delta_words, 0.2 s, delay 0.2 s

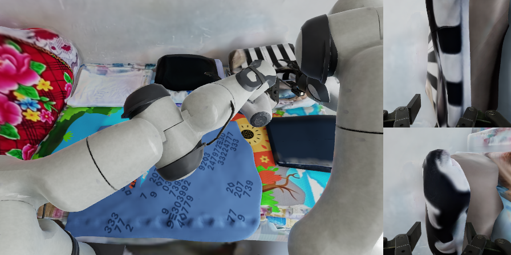R 423 617 884, -22 33 92, 14 94 -30, 69. L 265 639 902, 11 20 97, 18 96 -22, 61. Camera 772, 0 74 68, 100 -1 0

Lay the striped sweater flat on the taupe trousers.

R left 1 down 3 near 5 tipaway 0 open 1 L left 1 down 2 near 5 tipaway 0
